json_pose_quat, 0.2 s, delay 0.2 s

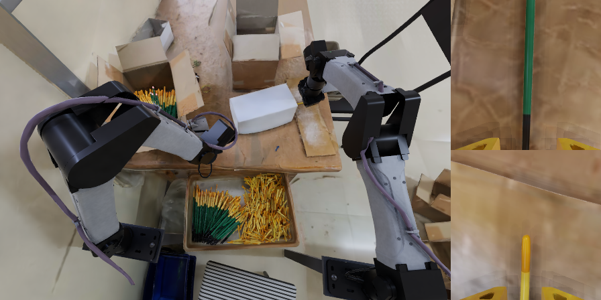R 577 -202 32, 28 -10 -96, -90 -38 -22, 16. L 345 166 27, 54 28 -79, 44 -90 -2, 27. Camera 54 -3 653, 40 13 -91, 15 -99 -8
{"right": {"position": [0.577, -0.202, 0.032], "rotation": [0.038, -0.818, 0.556, -0.143], "gripper": 0.016}, "left": {"position": [0.345, 0.166, 0.027], "rotation": [0.083, -0.924, -0.211, -0.309], "gripper": 0.027}}

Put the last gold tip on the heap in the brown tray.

{"right": {"position": [0.576, -0.199, 0.028], "rotation": [0.037, -0.824, 0.547, -0.143]}, "left": {"position": [0.346, 0.167, 0.027], "rotation": [0.081, -0.923, -0.212, -0.310]}}
